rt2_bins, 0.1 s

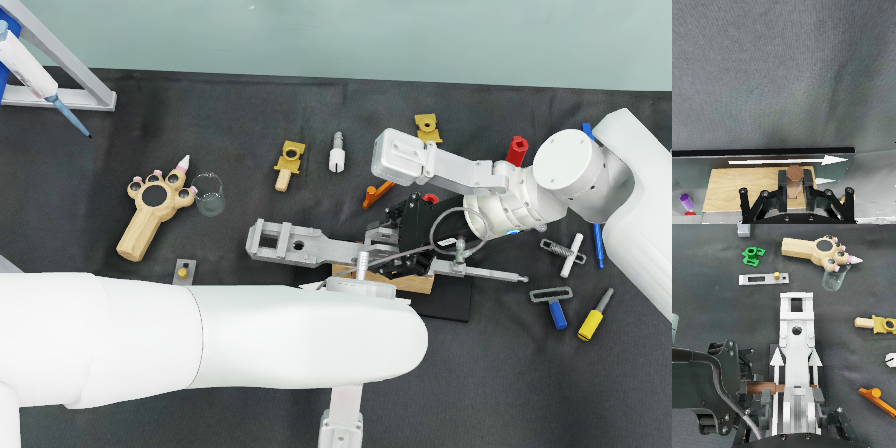R 539 26 110, 1 71 -71, 100 -3 -2, 39. L 491 54 51, 43 3 -90, 3 100 5, 15. Camera 141 45 955, 45 4 -89, 8 -100 0

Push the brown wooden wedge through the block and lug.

0 128 126 130 128 128 128 117 128 128 128 128 128 128 213
